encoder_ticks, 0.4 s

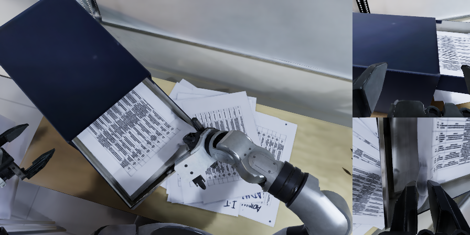R joints -138 -60 97 -17 48 8 49, 243 32 268, 18 50 -85, 48 71 52, 11. L joints 58 70 94 11 -68 32 -79, 165 352 315, 84 -47 -26, -49 -87 1, 81. Camera 73 23 957, 30 7 -95, 21 -98 0
476,1369,3153,1853,2594,2137,2610,11,2710,2845,3113,2174,1274,2416,1150,81

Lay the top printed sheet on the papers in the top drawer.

493,1435,3173,1893,2603,2149,2647,0,2710,2845,3113,2174,1274,2416,1150,81
